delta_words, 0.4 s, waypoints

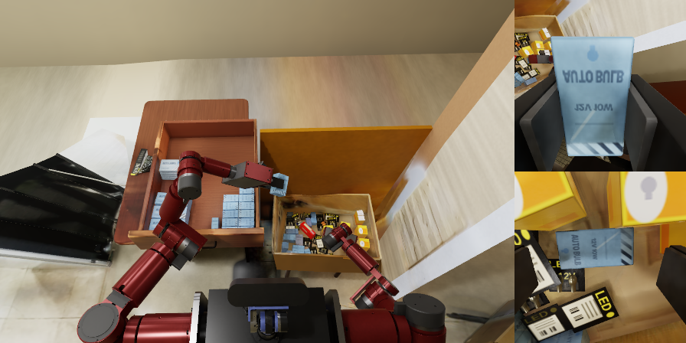R 373 1485 552, 6 98 17, 95 0 -32, 78. L 47 814 484, 84 54 5, 52 -78 -34, 31. Camera 1184, -1 84 55, 100 1 0

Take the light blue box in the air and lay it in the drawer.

R right 0 close 1 L left 155 down 220 away 77 tipnear 7 ccw 14 tipleft 36 close 3
